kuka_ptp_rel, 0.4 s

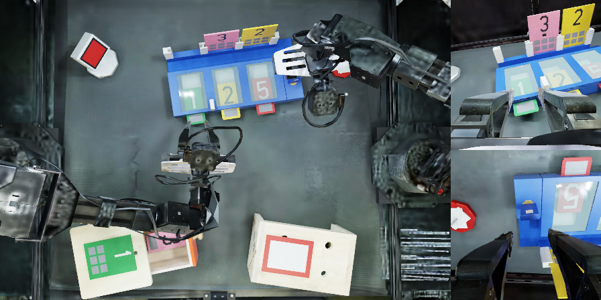R joints -36 3 20 0 66 -133, 208 -179 114, 0 0 -100, -14 99 0, 41. L joints -14 32 5 63 87 -124, 88 45 92, 92 1 -38, -4 -99 -12, 29. Camera -1 1 853, 5 -2 -100, 0 -100 2

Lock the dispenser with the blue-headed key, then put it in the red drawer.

R: PTP_REL {A1 0.01, A2 -0.01, A3 -0.11, A4 0.00, A5 0.13, A6 0.02}
L: PTP_REL {A1 -2.52, A2 -15.05, A3 12.54, A4 -6.25, A5 -8.70, A6 12.50}
L: GRIP(29.6)
